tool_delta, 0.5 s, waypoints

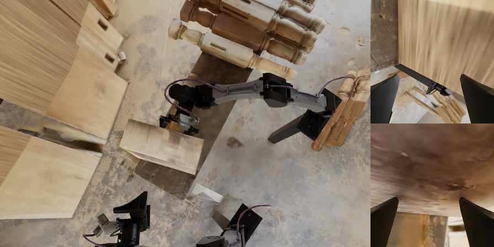R -54 1139 183, -35 19 -92, -89 -37 27, 87. L -136 1032 -52, -2 54 84, -2 -84 54, 87. Camera 1239, 0 98 21, 100 0 0

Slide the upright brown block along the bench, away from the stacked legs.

R499478532507503503501 L500500500500500500501
